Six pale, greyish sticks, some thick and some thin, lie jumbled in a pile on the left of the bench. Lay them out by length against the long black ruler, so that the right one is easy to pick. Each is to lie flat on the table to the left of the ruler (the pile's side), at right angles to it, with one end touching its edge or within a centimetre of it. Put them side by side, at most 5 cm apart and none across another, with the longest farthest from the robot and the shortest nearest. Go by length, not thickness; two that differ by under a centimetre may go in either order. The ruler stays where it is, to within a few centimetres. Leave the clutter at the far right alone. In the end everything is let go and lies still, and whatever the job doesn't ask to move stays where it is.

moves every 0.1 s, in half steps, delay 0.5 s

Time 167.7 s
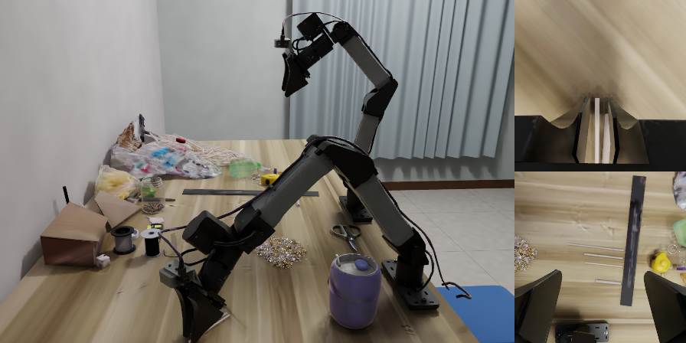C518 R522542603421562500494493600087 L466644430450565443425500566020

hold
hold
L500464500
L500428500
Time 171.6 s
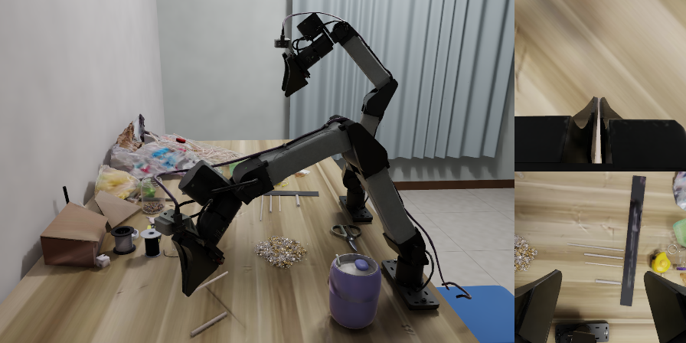C518 R522542603421562500494493600087 L466617430450566443425500566003

L455506583500528498497
L427510644502550496497
L405510706504572494497
L396502758506588496497
L428492692506568498497
L446496721506578496497
L463504764506590494497
L473500707506572496497
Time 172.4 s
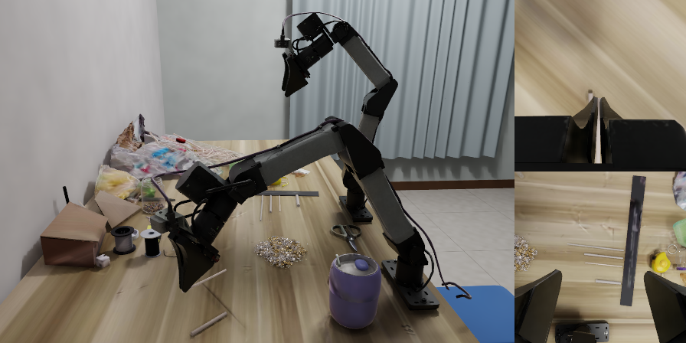C518 R522542603421562500494493600087 L460620442446567449434503575003

L495508774506590494497
L528508818506606492497
L523500740504582496497
L562504784506596496497
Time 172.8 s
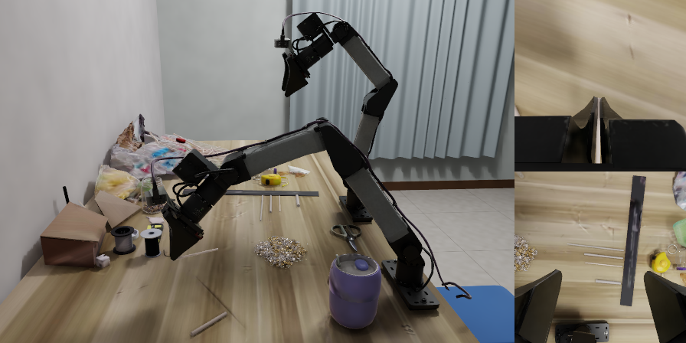C518 R522542603421562500494493600087 L448622478432569474466503594003

L607508809506608496497
L582500730506584498497
L626504760506596498497
L667506773508604499497
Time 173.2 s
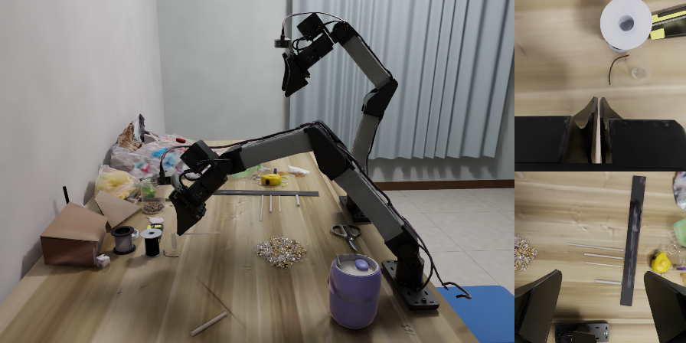C518 R522542603421562500494493600087 L447625519429570505509503600003

L626498700508580499497
L667502711508588499497
L695502707508592499497
L645494647510570499497
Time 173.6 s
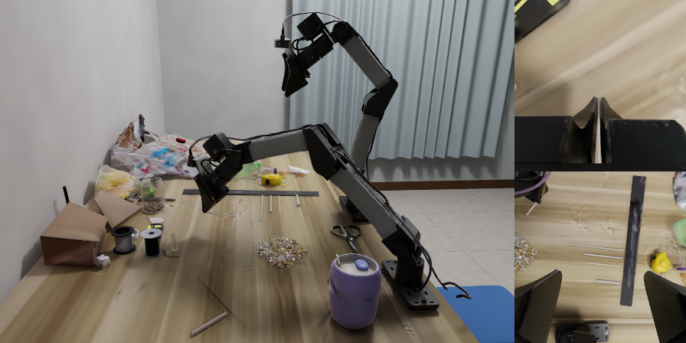C518 R522542603421562500494493600087 L461628563440571536553502585003

L671498645510574499497
L682498634510576497497
L682494626512574499497
L668494605510566497497
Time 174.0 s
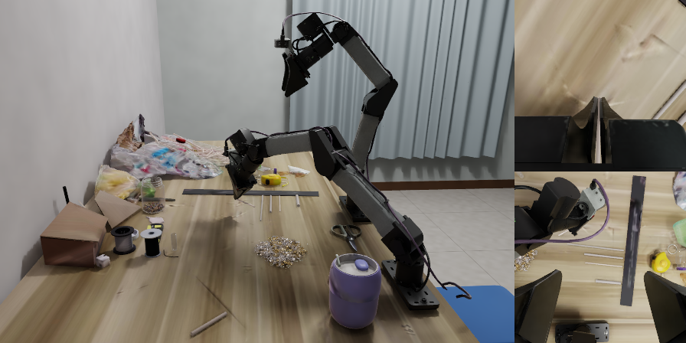C518 R522542603421562500494493600087 L484631598460571558583501556003

L630492570508550495497
L572486537508532495497
L529484512506518494497
L506484502506512496497
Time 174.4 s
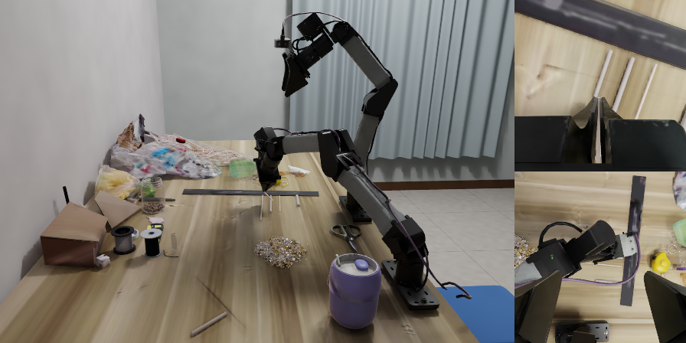C518 R522542603421562500494493600087 L509633621482569570597501524003

L506486502504510496497
L508486503504510494497
L508484503504510494497
L506486502504508494497
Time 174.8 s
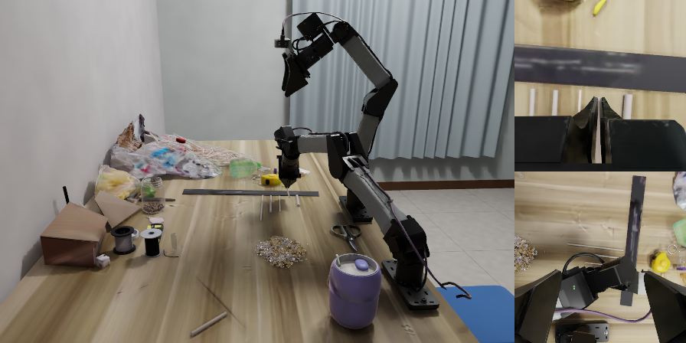C518 R522542603421562500494493600087 L528634632498567574600501502003

L506494502504506496497
L506500500
L506504500
L504504500
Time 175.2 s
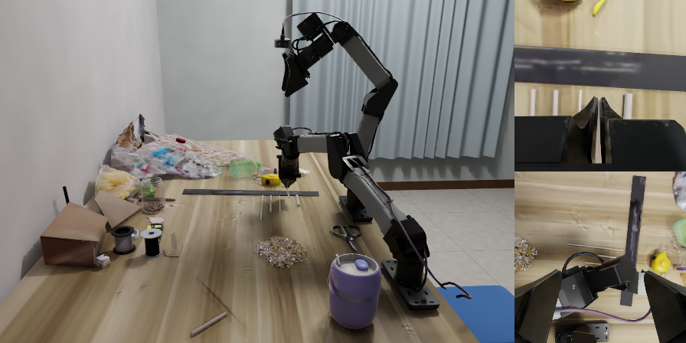C518 R522542603421562500494493600087 L528633632499567574600501501003

L502504500
L500504500
hold
hold
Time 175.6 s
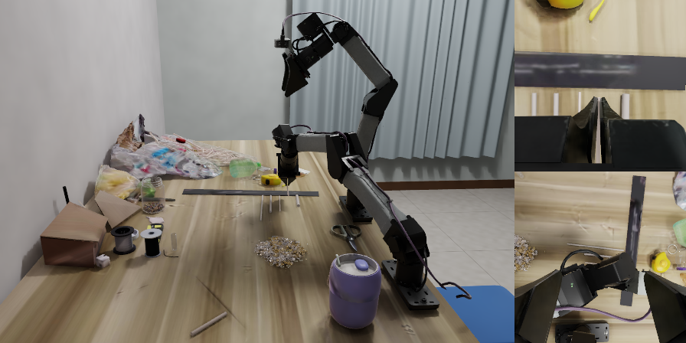C518 R522542603421562500494493600087 L529632632502565576600499498003

hold
hold
L498496502
L498496502
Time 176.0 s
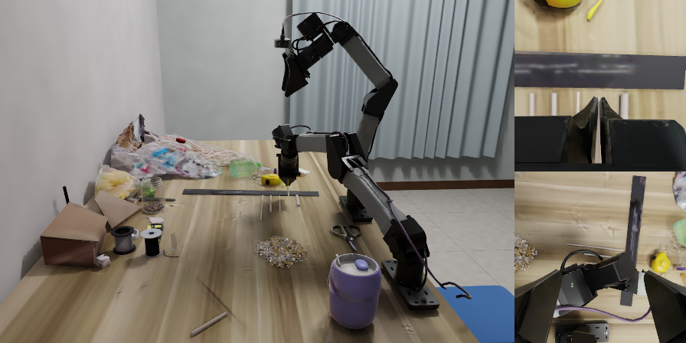C518 R522542603421562500494493600087 L529632632503566575600499497003

L498496502
L498490504
L498488506
L498490504
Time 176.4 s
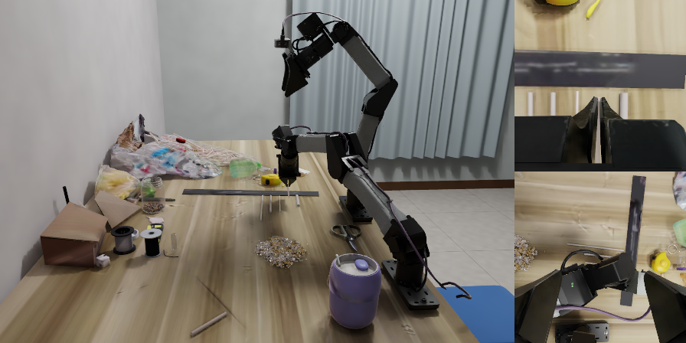C518 R522542603421562500494493600087 L529633632503566575600498497003

L498490504
L498492502
L498492502
L498492502
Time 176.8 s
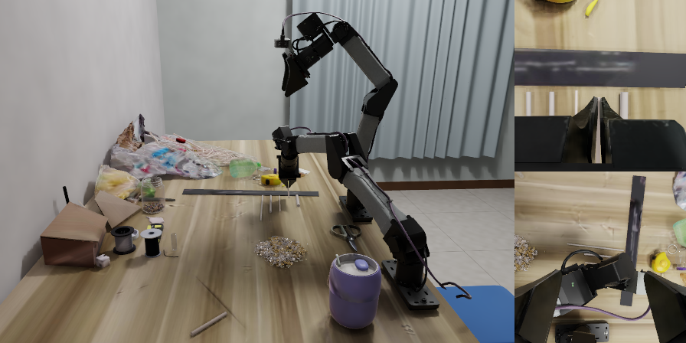C518 R522542603421562500494493600087 L529633632503566575600498497003

L500494500
L500492502
L502510504
L504524504
L504534506
L506540502
L504532506
L504534504
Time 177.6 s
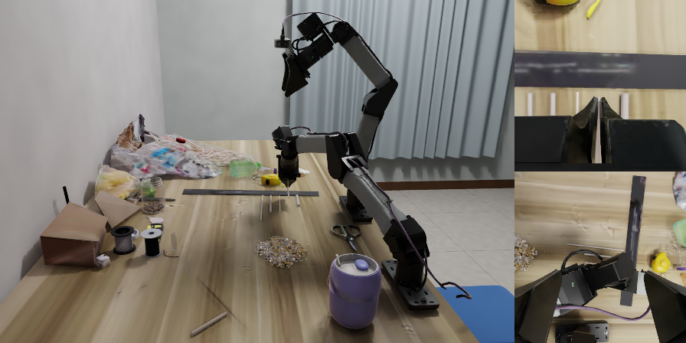C518 R522542603421562500494493600087 L529633632503566575600498497003

L506530504
L506536502
L508542501
L508544501
